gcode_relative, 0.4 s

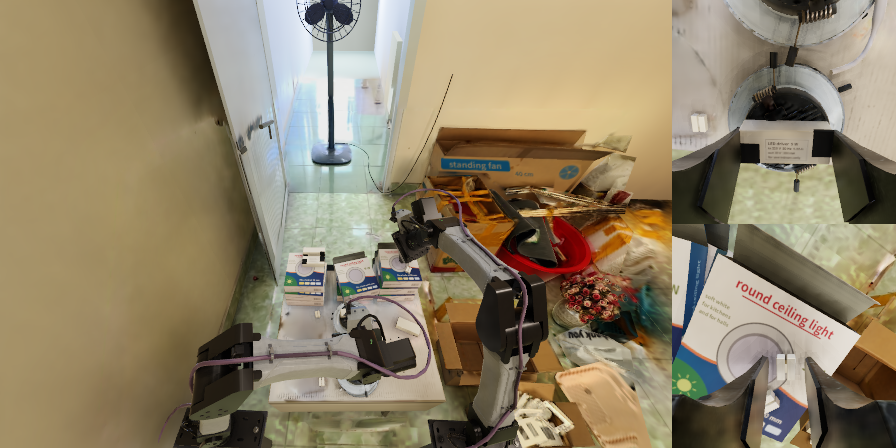R 459 -183 132, 44 26 -86, 53 -85 1, 30. L 148 -23 79, 50 6 -86, 15 -99 1, 71. Camera -77 23 837, 69 3 -72, 4 -100 0

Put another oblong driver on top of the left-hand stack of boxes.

T1 G91 G1 X-46.0 Y-22.4 Z44.7 A2.2 B-5.4 C-4.5 S29.4
T2 G91 G1 X31.4 Y15.6 Z68.2 A-7.0 B-3.3 C-1.5 S56.5
